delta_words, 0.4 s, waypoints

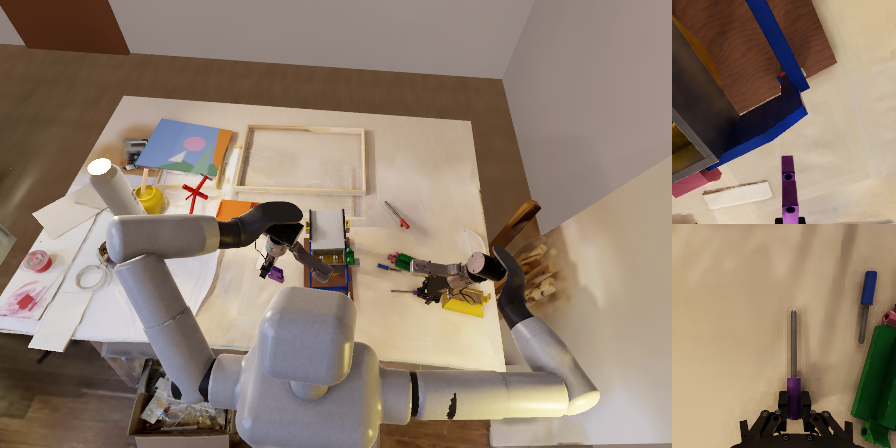R 291 1132 539, -47 87 13, 9 -10 99, 13. L -162 1035 568, -23 97 12, -42 1 -91, 14. Camera 1152, 2 82 57, 100 -3 0

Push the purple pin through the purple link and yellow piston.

R left 2 up 46 away 2 tipaway 1 close 12 L right 1 down 1 tipright 1 close 12
